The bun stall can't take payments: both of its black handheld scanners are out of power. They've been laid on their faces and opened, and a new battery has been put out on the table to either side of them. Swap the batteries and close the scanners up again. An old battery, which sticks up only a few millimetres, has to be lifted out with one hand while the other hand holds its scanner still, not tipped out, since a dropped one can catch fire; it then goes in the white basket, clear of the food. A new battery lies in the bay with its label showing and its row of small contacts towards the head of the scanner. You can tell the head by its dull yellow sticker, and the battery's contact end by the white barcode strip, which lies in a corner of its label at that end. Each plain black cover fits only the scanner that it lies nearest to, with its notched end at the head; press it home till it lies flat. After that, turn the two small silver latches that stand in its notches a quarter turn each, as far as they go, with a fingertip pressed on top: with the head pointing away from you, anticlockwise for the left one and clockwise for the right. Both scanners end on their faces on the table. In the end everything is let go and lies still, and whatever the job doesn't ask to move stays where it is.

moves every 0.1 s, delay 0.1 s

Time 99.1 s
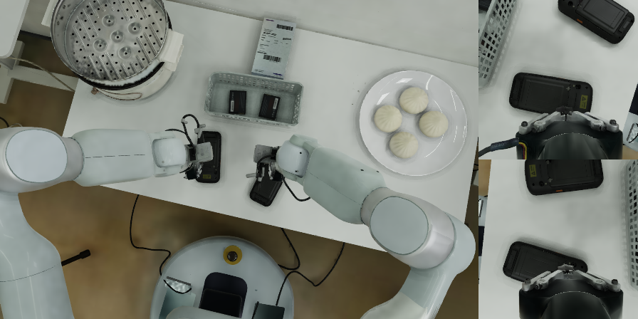C583 R519802285485599502517500599000e567655243 L470804286520598502514499401000e413650271

R500504496499481495500e494506504 L498503496
R500504496499481494500e495509503 L498503497e505500501
R498503497499482494500 L498503497
R498503497500482494500 L497503497
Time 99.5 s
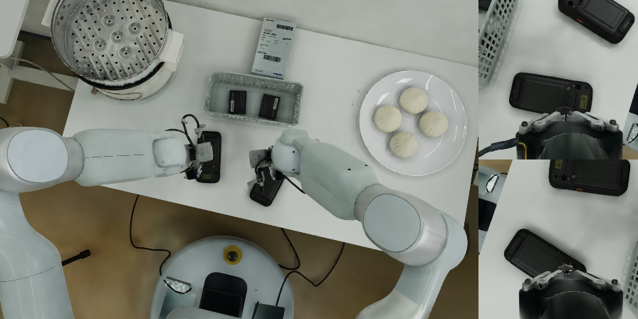C583 R520802285491600499490500600000e564656244 L470804286520598502514499401000e413649271

R498503496501481494500e493506503 L497503496
R498503496501481494500e499509502 L498503497
R497503496500482496500 L497503496500508501500
R497503496500482497500 L497503495500516501500
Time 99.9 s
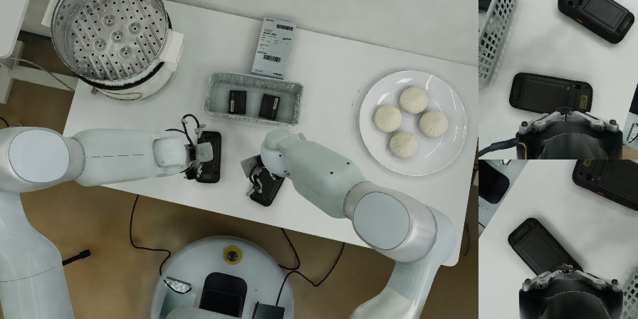C583 R520802285500600500464500593000e561656245 L470804286520598502512499401000e414649271

R497503496500481498500e503508500 L497503495499518502500
R497503496500480499500e511512498 L497503495499518503500
R497504495499483501500 L497503495500518505500
R498504495499483501500 L496503495500518507500e512502502
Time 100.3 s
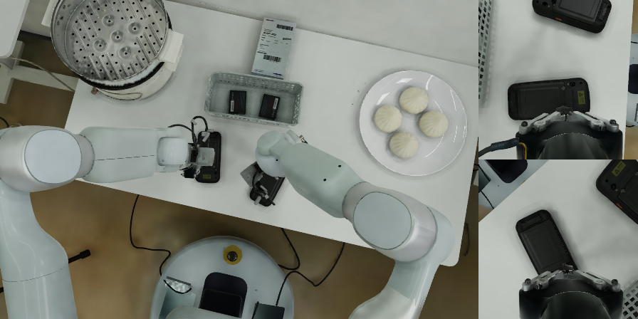C583 R520802285503600502440501580000e562658245 L470804286517599498486500401000e420647272

R498503495499481500500e507508498 L496503495500518507500e509503502
R498503495499481500500e510512497 L498503496501518506500
R498504495498483501500 L501502497502519506500
R498504495498482500500 L501502497502518506500e511502501
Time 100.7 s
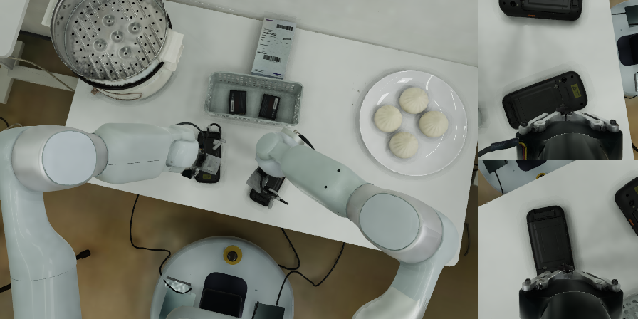C583 R520802285502600502421501561000e564659245 L468804286507600497461500408000e425647272

R498504495499482500500e506509498 L501502497502518504500e502505501
R498503495499481500500e510511497 L503501496501518502500
R498504495499483501500 L503501496500518501500
R499504495499482500500 L503501495500519500500e496504501
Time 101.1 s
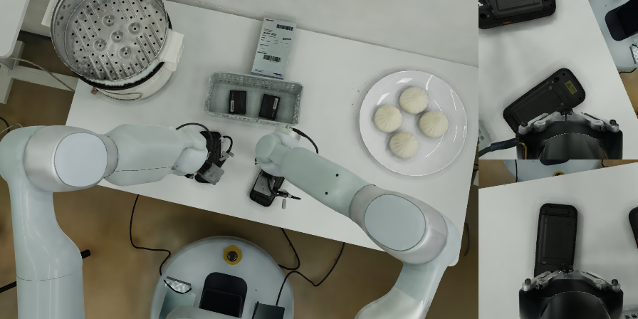C583 R520802285502600502409501541000e566661244 L467805286500600499441500420000e429647272

R499501497499489500500 L502501495499519500500e489506501
R499498498499497500500e510511496 L503501495498517500500
R499497499e514513494 L504500497499518500500
R497496500 L503500498500518499500e495503501
